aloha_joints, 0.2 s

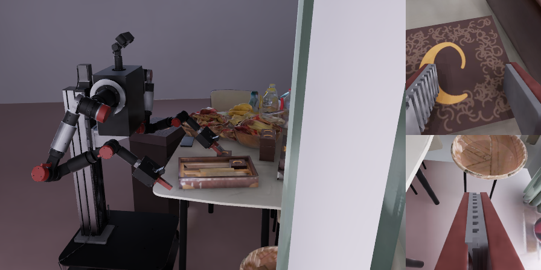R joints 67 -70 -71 -136 27 64 0, 316 -401 125, 79 0 -61, 3 -100 4, 0. L joints -87 -105 131 -108 34 71 -24, 502 168 63, 73 -13 -67, -18 -98 0, 42. Camera 607 -1776 870, -10 93 -34, 99 11 0
[-1.516, -1.830, 2.289, -1.888, 0.595, 1.241, -0.418, 0.60, 1.170, -1.219, -1.233, -2.381, 0.464, 1.122, -0.004, 0.00]

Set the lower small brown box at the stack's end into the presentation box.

[-1.486, -1.861, 2.317, -1.904, 0.643, 1.286, -0.436, 0.60, 1.170, -1.219, -1.233, -2.381, 0.464, 1.122, -0.004, 0.00]
